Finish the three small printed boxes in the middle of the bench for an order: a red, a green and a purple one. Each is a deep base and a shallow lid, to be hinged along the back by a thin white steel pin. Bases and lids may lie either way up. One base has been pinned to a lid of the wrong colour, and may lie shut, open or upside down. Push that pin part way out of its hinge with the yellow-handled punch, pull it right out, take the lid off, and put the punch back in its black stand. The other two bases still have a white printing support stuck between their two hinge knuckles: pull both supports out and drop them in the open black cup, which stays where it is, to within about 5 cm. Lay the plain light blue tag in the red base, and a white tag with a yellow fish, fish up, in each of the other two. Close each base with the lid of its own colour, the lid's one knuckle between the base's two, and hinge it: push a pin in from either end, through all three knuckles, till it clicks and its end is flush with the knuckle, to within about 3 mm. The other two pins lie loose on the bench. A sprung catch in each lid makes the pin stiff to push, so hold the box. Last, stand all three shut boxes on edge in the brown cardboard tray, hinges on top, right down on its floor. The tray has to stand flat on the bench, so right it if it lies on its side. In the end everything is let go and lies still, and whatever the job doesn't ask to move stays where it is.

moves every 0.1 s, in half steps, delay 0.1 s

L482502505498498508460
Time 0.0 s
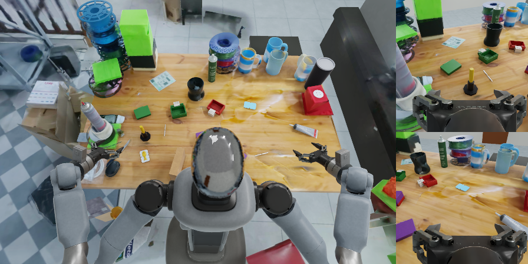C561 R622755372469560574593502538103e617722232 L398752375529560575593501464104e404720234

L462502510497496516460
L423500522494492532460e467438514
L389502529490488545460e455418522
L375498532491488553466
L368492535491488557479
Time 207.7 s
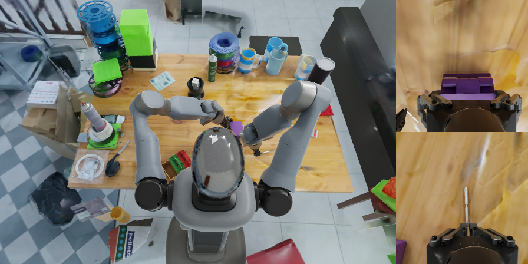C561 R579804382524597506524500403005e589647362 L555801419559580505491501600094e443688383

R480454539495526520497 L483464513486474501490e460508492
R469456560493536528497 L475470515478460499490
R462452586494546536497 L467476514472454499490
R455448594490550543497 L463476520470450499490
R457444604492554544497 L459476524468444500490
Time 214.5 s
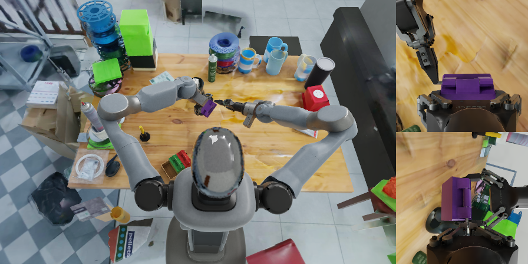C561 R520763445420534550454412488005e625677356 L513776441538589523441543432094e415682371

hold
R500500500500500500514
R500500500500500500508
R500500500500500500505
R504502502 L496502498
R504502502 L496502498
R504502502
R511496511
R519490519
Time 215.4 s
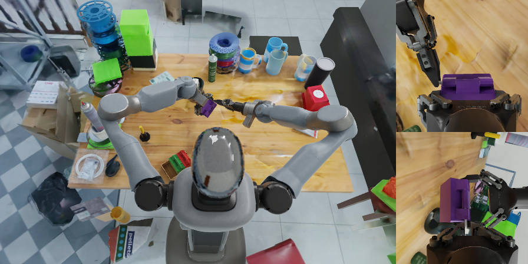C561 R520762444420534549455412487012e625677356 L513776441538589523441543432094e415682371

R526484531498502502500
R526484533496504502500
R517488525475512515500
R507494512455520528500
R504500504444526535500
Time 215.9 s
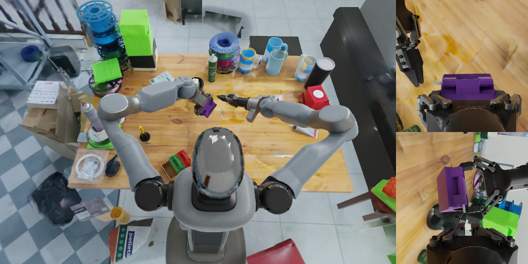C561 R524759450420534549462408503012e626677355 L513776440538589523441543432094e415682371

R502502500438528537500
R498500500442524537488
R496502498444524537488
R500504502444524535495e512522493
R498502498444524535500e514524491
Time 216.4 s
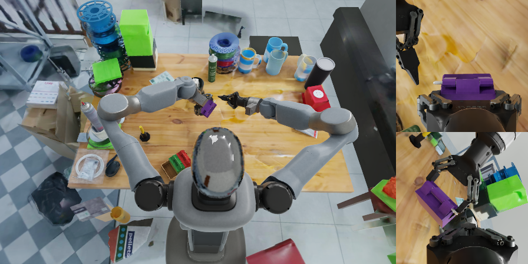C561 R524759450420534550501418558000e628680354 L513776440538589523441543432094e415682371

R500500500444524537500
R500502500444524535500
R500504500449522529500
R500502500457518526500
R498502498477510515500
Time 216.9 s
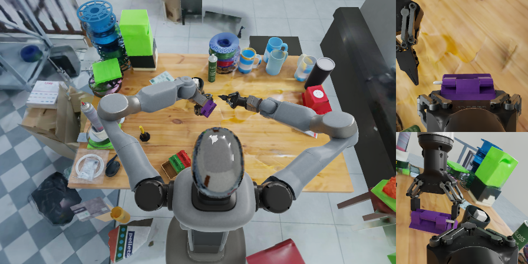C561 R523759450420534550536461585000e630684353 L513776440538589523441543432094e415682371

R500504500494502502500
hold
hold
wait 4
R496504496
R492508492
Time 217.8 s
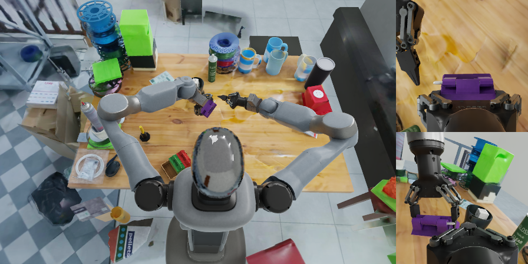C561 R523759450420535549539468586000e630685352 L513776440538589523441543432094e415682371

R485512487
R483514481
R483514479
R485516479
R485516479
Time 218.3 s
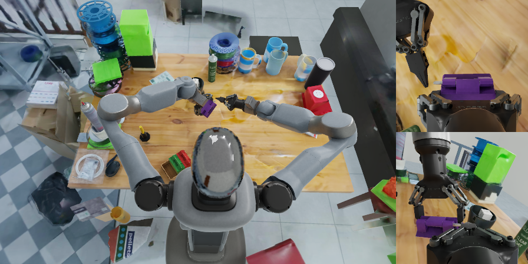C561 R520761447420534550540468586000e630685353 L513776440538589523441543432094e415682371

R485516477
R485516477
R483516475
R485516477 L502498502
R487516477 L502498502
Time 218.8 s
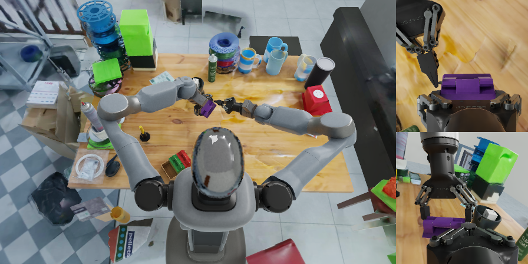C561 R517763444421534551540467585000e630686353 L512776440538590523441543431094e415682371

R491512482 L502498502
R493510486 L502498502
R500506494
R504502498
R513494511
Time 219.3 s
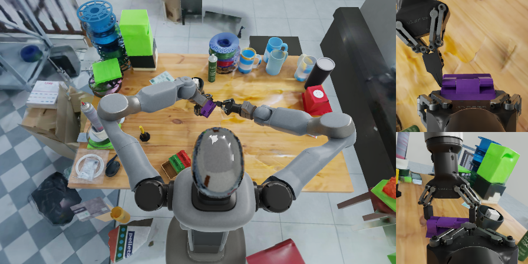C561 R517764443420534550540468586000e630686354 L513776440538590523441543432094e415682371

R523488525
R517488521
R509492512
hold
hold
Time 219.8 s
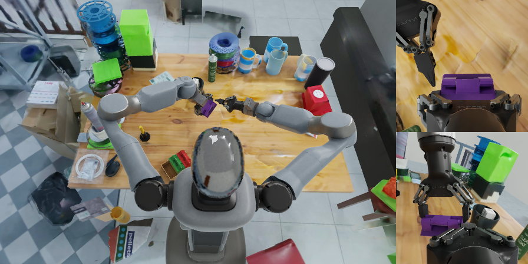C561 R519763446420535549539468586000e630685353 L513776441538589524441543432094e415681371

hold
R510496506 L485494489500498508490
R520494509 L475484477503496514490
R557490515 L458468452503488520490
R585490516 L437464431503478526490
R583496514 L423464410499466520490
R560500507 L417468396497458514490
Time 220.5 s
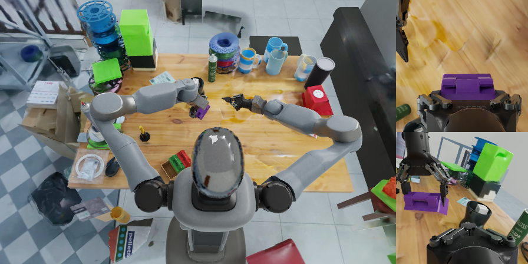C561 R531761448420535549539468586000e633685349 L501769431519594530446535423094e411672365

R528500501 L413480398496454500490
R512502501 L423486402495454488490
L413494404495452476490
L405492407498450468490e408470344
L419506406498456460490e382546338
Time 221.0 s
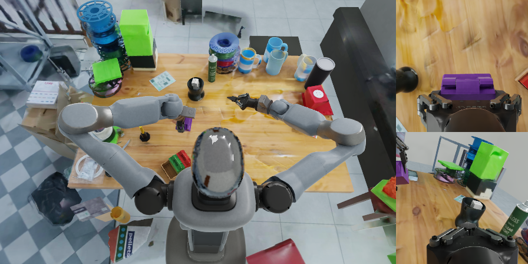C561 R537760448420534549540468586000e635686346 L479765408515593533490534407094e397659341

L440508411498464458490
L454510424498472462490
L469508439500480468490e443626353
L473506447500484468490e492504368
L473506447500484464490e530408380
